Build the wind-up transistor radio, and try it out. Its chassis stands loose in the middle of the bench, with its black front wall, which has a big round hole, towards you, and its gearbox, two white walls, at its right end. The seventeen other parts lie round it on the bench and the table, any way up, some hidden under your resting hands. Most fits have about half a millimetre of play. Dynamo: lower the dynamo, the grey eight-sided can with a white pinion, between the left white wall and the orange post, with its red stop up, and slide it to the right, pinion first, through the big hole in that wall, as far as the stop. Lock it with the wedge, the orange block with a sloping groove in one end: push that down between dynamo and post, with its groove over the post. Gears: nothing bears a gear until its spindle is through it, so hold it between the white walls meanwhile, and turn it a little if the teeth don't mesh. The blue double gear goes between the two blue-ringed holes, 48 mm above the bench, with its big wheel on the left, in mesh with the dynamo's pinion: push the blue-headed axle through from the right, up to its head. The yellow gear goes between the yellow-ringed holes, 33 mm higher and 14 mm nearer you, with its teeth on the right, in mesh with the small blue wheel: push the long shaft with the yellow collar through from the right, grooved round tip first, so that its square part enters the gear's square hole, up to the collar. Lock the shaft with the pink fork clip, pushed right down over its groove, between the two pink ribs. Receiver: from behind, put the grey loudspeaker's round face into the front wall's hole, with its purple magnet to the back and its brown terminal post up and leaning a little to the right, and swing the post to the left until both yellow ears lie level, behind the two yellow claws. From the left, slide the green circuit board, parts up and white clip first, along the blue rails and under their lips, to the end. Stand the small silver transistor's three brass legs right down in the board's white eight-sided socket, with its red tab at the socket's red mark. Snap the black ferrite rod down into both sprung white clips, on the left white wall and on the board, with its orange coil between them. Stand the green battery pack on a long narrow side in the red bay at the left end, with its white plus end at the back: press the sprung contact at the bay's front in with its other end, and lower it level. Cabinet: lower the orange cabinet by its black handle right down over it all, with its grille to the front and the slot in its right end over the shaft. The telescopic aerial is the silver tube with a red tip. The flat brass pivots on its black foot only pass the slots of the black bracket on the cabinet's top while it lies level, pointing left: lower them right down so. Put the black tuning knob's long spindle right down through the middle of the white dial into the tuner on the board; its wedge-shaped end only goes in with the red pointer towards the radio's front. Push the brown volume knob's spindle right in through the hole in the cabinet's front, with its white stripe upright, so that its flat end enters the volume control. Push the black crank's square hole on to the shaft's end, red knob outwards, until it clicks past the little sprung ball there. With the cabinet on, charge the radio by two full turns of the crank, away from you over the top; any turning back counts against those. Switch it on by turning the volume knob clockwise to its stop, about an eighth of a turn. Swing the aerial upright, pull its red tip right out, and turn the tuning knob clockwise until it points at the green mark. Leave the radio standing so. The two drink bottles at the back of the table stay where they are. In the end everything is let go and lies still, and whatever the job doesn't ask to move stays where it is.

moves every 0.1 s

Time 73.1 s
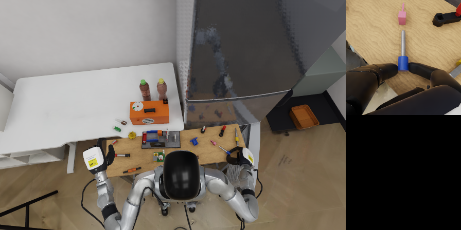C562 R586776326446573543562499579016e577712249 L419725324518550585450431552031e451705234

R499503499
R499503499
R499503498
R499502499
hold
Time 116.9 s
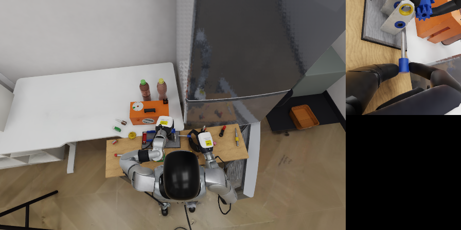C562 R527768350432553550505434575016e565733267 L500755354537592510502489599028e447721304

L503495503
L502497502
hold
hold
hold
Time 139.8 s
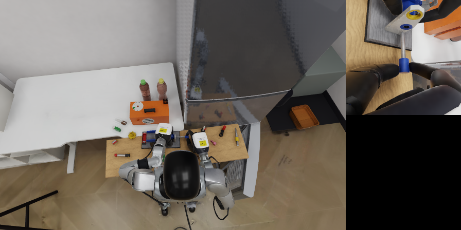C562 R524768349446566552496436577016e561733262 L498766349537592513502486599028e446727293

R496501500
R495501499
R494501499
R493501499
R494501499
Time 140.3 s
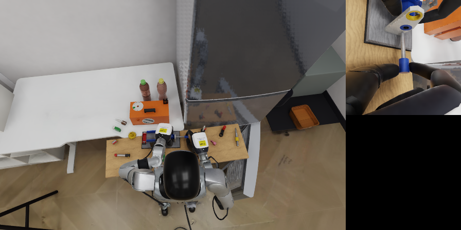C562 R523768349446566552496436577016e561733262 L498766349537592513502486599028e446727293

R494501499
R495501499
R495501499
R495501499
R495500499
R495500499
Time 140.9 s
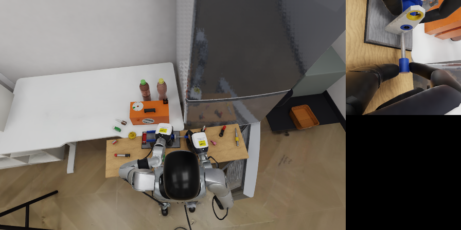C562 R523769349446566552496436577016e561734262 L498766349537592513502486599028e446727293

R496500499
R497500499
R500500500500500500490
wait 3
R501500500
R503500500
R504499499500499500490
R505499499
R505498501
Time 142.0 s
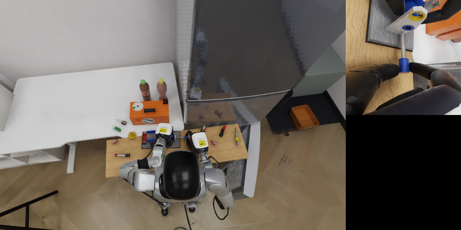C562 R523769349446567551494436577016e562733262 L498766349537592513502486599028e446727293

R505497504
R504497505
R503496506
R503496505
R504497504
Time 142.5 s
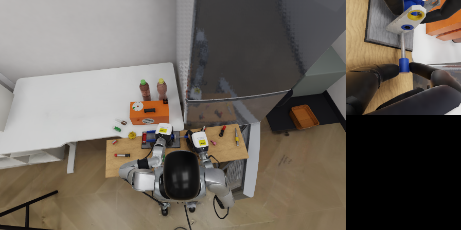C562 R523769349446567550493437577016e562733262 L498766349537592513502486599028e446727293

R504496503
R504496503
R503497503
R503498502
R503500501
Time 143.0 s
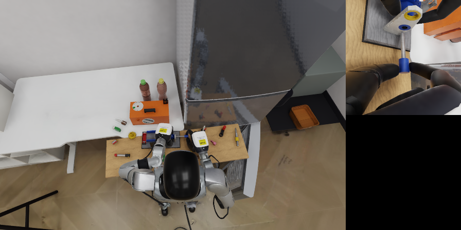C562 R523768350445567551494436577016e562733263 L498766349537592513502486599028e446727293

R503500501
R502500500
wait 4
R499501500
R498501500
R497500500500499501490
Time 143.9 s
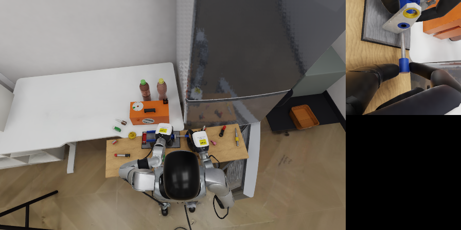C562 R524768350446566552495436577016e562733263 L498766349537592513502486599028e446727293

R496500500
R495501499
R495502499
R494502499
R494502499
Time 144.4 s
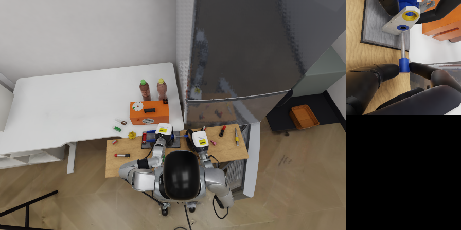C562 R523767350445566552495436577016e561734263 L498766349537592513502486599028e446727293

R495502499
R494501499
R495501499
R495501499
R495501499
R495501499
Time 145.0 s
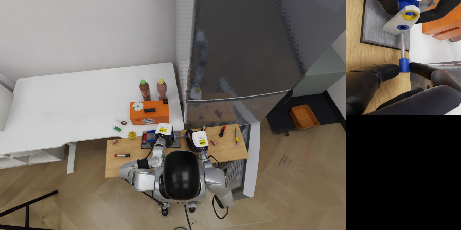C562 R523768350446566552496436577016e561734263 L498766349537592513502486599028e446727293

R495501499
R500500500500500500490
R500500500
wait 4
R501500499
R503500499
R504500498499499500490
R504500498
R504499498
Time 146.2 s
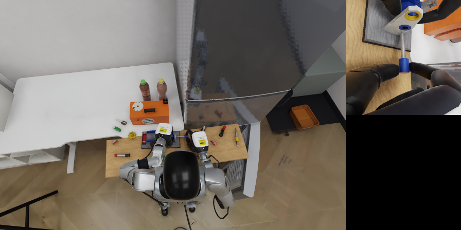C562 R523768350445567551494436577016e562733262 L498766349537592513502486599028e446727293

R504497498
R504496498
R503495498
R503496499
R503497500
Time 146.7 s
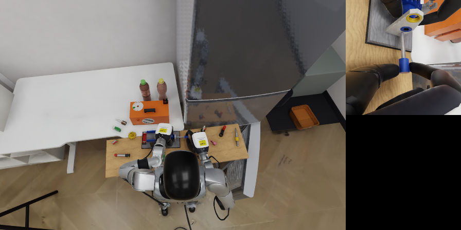C562 R523767348445567551494437577016e562733261 L498766349537592513502486599028e446727293

R503498501
R503498501
R503498501
R503498501
R503499501
R503499501
R503500501
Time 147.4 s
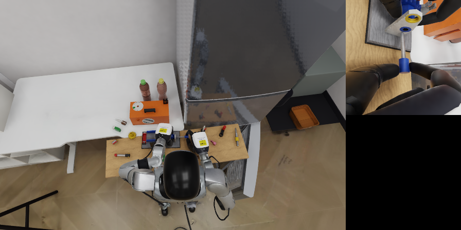C562 R523767349445566551494436577016e562733261 L498766349537592513502486599028e446727293

R502500501
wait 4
R499501500
R498500500
R497501500
R496500500
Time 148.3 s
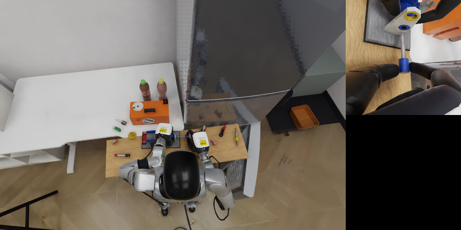C562 R524767349446566552495436577016e562733261 L498766349537592513502486599028e446727293

R495500500
R494500500
R494500500
R494500499
R494500499
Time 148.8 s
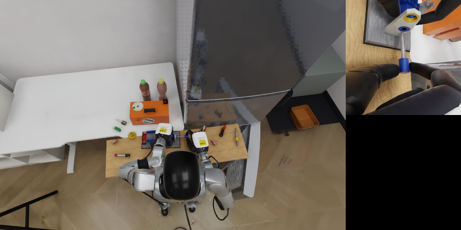C562 R523767349446566552496437577016e561733261 L498766349537592513502486599028e446727293

R495500500
R495500500
R495500499
R495500499
R496500499
R496500499
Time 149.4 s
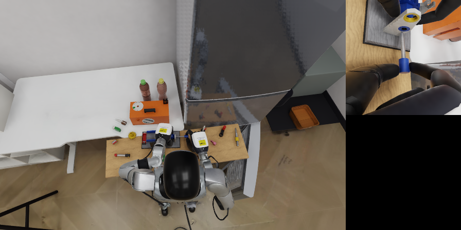C562 R523767349446567552495436577016e561733261 L498766349537592513502486599028e446727293

R496500499
R500500500
R500500500
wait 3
R500500499
R502500499
R503500499
R504500499
R504502501
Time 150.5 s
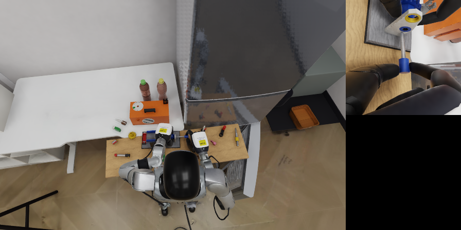C562 R523767349445567551494436577016e562733262 L498766349537592513502486599028e446727293

R504503502
R504505503
R504505503
R503505503
R503505503
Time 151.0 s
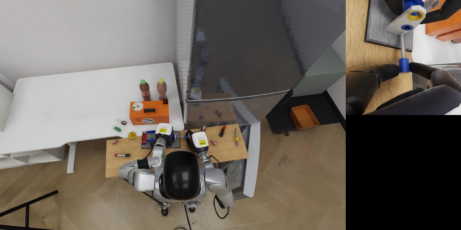C562 R523769349445567550493436577016e562733263 L498766349537592513502486599028e446727293

R504504502
R504502502
R503500501
R503500501
R503500501
R503500501
R503500501
R503500501
R503500501
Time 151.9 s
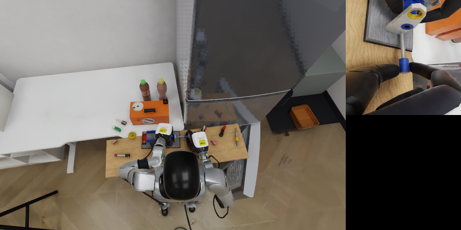C562 R523769350445566551494436577016e562734263 L498766349537592513502486599028e446727293

R502500501
R502501501
R502501500
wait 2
R500500500
R499500500
R498500500
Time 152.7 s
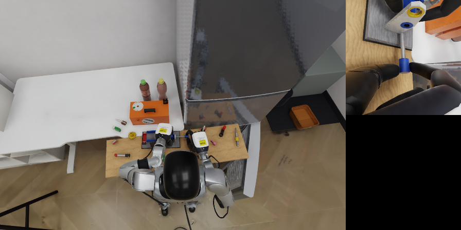C562 R523770350446566551495436577016e562734263 L498766349537592513502486599028e446727293

R497500500
R496500500
R495500500
R495500500
R495500500
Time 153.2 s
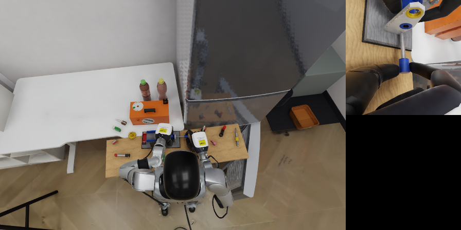C562 R523770350446566552496436577016e561734263 L498766349537592513502486599028e446727293

R495499500
R495499500
R495499500
R495498500
R496498500
R496498500
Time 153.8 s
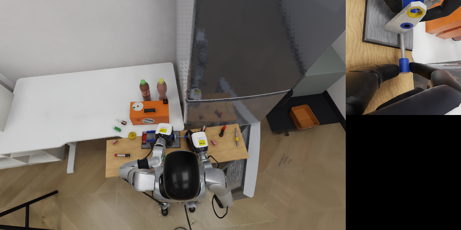C562 R523770350446567551496437577016e561734263 L498766349537592513502486599028e446727293

R496498500
R496498500
R496499500
R500500500500500500490
R500500500
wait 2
R501500500
R503500499
R504499499500499501490
R506499500
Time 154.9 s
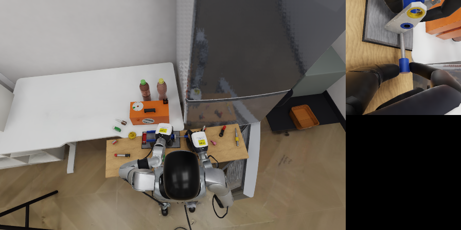C562 R523770350446567551494437577016e561734263 L498766349537592513502486599028e446727293

R505498499
R505498498
R505497498
R505496497
R504496497
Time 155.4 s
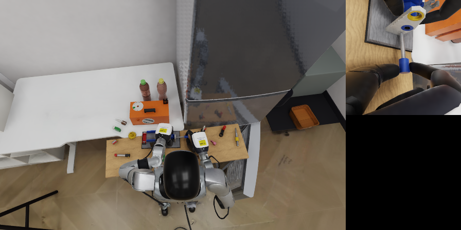C562 R523768349445566551494436577016e562733262 L498766349537592513502486599028e446727293

R504497497
R504498499
R504499500
R504500500
R504500500
